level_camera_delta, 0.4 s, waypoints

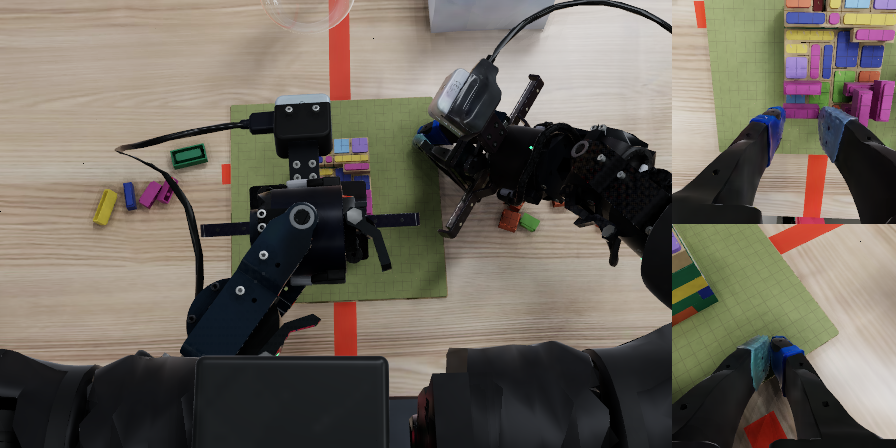R 68 836 336, -68 61 40, 51 0 86, 0. L -32 788 243, -1 94 33, 100 -1 5, 22. Camera 849, -1 96 29, 100 1 0

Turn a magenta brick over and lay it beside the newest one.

R502507496500500500500 L500505495499500500490
